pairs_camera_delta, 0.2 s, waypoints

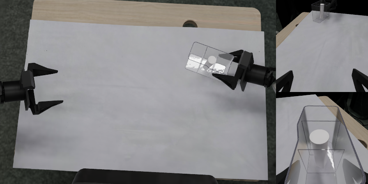R 252 -81 1242, -87 -25 42, 37 -90 23, 62. L -234 -15 1148, 92 -10 38, 21 95 -24, 89. Camera 1272, 0 -24 -97

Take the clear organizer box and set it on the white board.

R: position x=+12 y=+1 z=+11 rotation rx=-0.3 ry=+0.6 rz=+1.3 grip=-7 | L: position x=+0 y=+0 z=+0 grip=+1
